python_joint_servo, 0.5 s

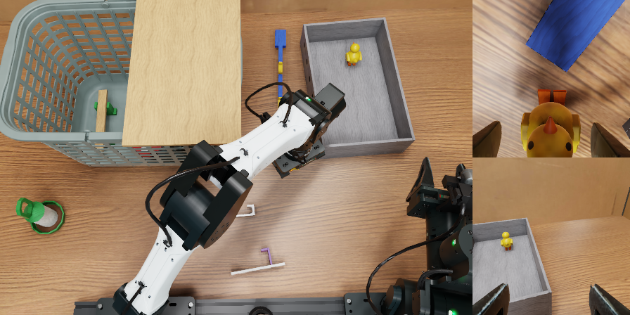R joints -12 9 13 -13 0 0, 234 -302 225, 96 -22 -16, -22 -97 0, 54. L joints -45 134 107 -63 0 -73, 316 -66 35, -1 0 -100, 50 -87 -1, 60. Camera 21 35 895, 34 3 -94, -2 -100 -4
right.servo_j([-0.205, 0.163, 0.229, -0.222, 0.008, 0.005])
right.gripper.move(0.054)
left.servo_j([-0.780, 2.334, 1.859, -1.103, 0.001, -1.279])
left.gripper.move(0.060)

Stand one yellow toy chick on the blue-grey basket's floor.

right.gripper.move(0.055)
left.servo_j([-0.781, 2.331, 1.856, -1.093, -0.004, -1.280])
left.gripper.move(0.000)
